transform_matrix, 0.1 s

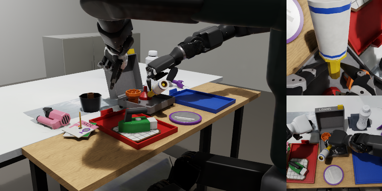R 462 52 78, 5 39 -92, 58 74 35, 19, tips 20 73 204, 16 114 201, 3 69 135, -20 76 137, -43 84 138. L 535 178 114, 22 7 -97, 61 -79 8, 54, tips 5 78 186, 9 151 181, 20 97 133, 42 104 129, 65 111 125. Camera -164 746 349, 67 -68 -29, -72 -70 0
right matrix: -0.815 0.577 0.054 0.462 0.549 0.737 0.394 0.052 0.188 0.351 -0.917 0.078; gripper: 0.019; thumb: 0.020 0.073 0.204; index: 0.016 0.114 0.201; middle: 0.003 0.069 0.135; ring: -0.020 0.076 0.137; little: -0.043 0.084 0.138
left matrix: 0.763 0.606 0.224 0.535 0.607 -0.791 0.072 0.178 0.221 0.081 -0.972 0.114; gripper: 0.054; thumb: 0.005 0.078 0.186; index: 0.009 0.151 0.181; middle: 0.020 0.097 0.133; ring: 0.042 0.104 0.129; little: 0.065 0.111 0.125

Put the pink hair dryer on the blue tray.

right matrix: -0.873 0.478 0.097 0.463 0.483 0.824 0.295 0.077 0.061 0.304 -0.951 0.085; gripper: 0.000
left matrix: 0.781 0.541 0.311 0.543 0.516 -0.840 0.166 0.206 0.352 0.031 -0.936 0.107; gripper: 0.058; thumb: 0.005 0.079 0.186
